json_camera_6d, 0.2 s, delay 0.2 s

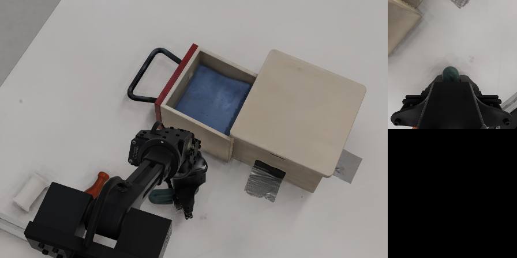R -20 95 868, 2 48 88, 30 84 -46, 20. Camera 867, 0 -39 -92
{"arm": {"position": [-0.020, 0.095, 0.868], "rotation": [0.955, -0.269, 0.127, 0.297, 0.836, -0.462], "gripper": 0.020}}

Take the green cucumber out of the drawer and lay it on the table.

{"arm": {"position": [-0.020, 0.093, 0.881], "rotation": [0.955, -0.277, 0.108, 0.296, 0.853, -0.430], "gripper": 0.008}}
